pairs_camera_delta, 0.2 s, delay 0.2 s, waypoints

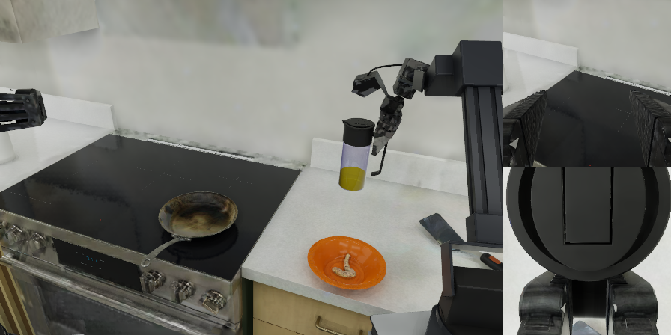R 310 -45 977, -28 79 55, 37 -44 82, 18. L -360 -106 584, -14 -44 89, 99 -6 13, 66. Camera 627, 0 -88 -48

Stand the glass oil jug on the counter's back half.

R: position x=+44 y=+46 z=+45 rotation rx=-0.5 ry=+9.2 rz=+5.0 grip=-18 | L: position x=+0 y=+0 z=+0
